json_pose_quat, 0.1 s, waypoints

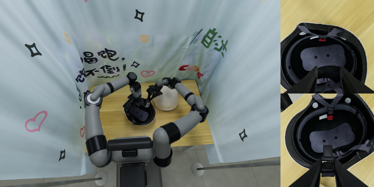R 385 -135 204, -43 54 -72, 77 64 2, 21. L 323 -13 222, -18 23 -96, 72 70 3, 34. Camera -108 -45 1221, 47 -2 -88, -7 -100 -2
{"right": {"position": [0.385, -0.135, 0.204], "rotation": [0.336, -0.392, -0.840, -0.167], "gripper": 0.021}, "left": {"position": [0.323, -0.013, 0.222], "rotation": [0.130, -0.382, -0.912, -0.070], "gripper": 0.034}}

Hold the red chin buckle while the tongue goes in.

{"right": {"position": [0.389, -0.137, 0.201], "rotation": [0.346, -0.406, -0.829, -0.168], "gripper": 0.000}, "left": {"position": [0.320, -0.019, 0.204], "rotation": [0.149, -0.414, -0.896, -0.061]}}
